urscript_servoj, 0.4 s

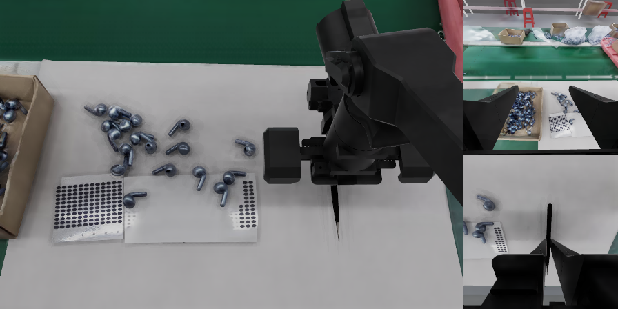R joints 10 103 72 -59 0 9, 313 -174 53, 0 0 -100, 3 -100 0, 5. L joints 0 69 74 -44 1 1, 352 231 281, 77 -1 -63, -1 -100 0, 86. Camera 91 -48 612, 41 1 -91, 2 -100 0
servoj([0.1740, 1.7897, 1.2555, -1.0350, 0.0020, 0.1536]) # right
rq_move(241) # right
servoj([0.0079, 1.2085, 1.2926, -0.7691, 0.0181, 0.0142]) # left
rq_move(1) # left

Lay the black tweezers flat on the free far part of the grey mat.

servoj([0.0826, 2.0795, 1.6303, -1.0974, 0.0042, -0.0899]) # right
rq_move(255) # right
rq_move(0) # left
